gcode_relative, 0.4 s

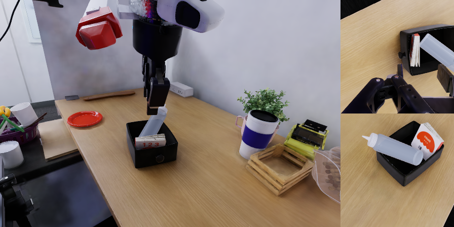R 471 7 235, 13 28 -95, 42 85 31, 54. Camera 275 -263 374, 62 65 -44, 75 -66 9

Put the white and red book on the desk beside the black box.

G91 G1 X14.0 Y14.1 Z-38.5 A1.5 B-1.0 C-1.4 S53.8
